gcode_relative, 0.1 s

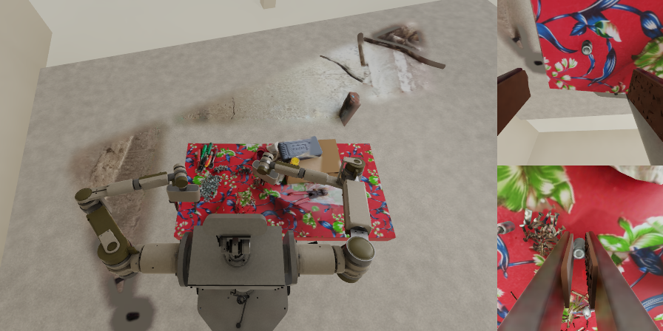R 483 -118 51, 1 2 -100, -56 -83 -2, 9. L 301 289 120, -27 7 -96, 2 -100 -8, 84. Camera -117 -29 1349, 48 0 -88, 1 -100 1

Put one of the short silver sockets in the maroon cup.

T1 G91 G1 X11.8 Y0.2 Z10.1 A0.3 B-0.4 C-0.1 S0.0
